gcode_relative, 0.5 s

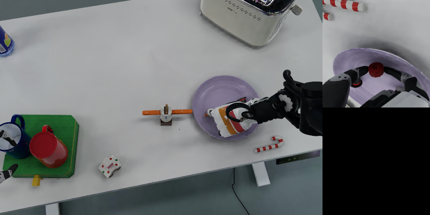R 428 -254 17, 25 -31 -92, -16 92 -36, 25, tips -8 108 204, -9 157 208, -16 119 145, -37 124 145, -55 128 144. L 393 307 184, -5 -62 -78, 98 -19 8, 44, tips -16 112 185, -12 183 187, 1 134 131, 21 141 129, 39 150 128. Camera 148 9 948, 37 -7 -93, -18 -98 0

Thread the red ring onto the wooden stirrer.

T1 G91 G1 X-12.8 Y20.3 Z57.7 A5.8 B4.3 C-8.6 S0.0
T2 G91 G1 X0.0 Y0.0 Z0.0 A0.0 B0.0 C0.0 S50.4
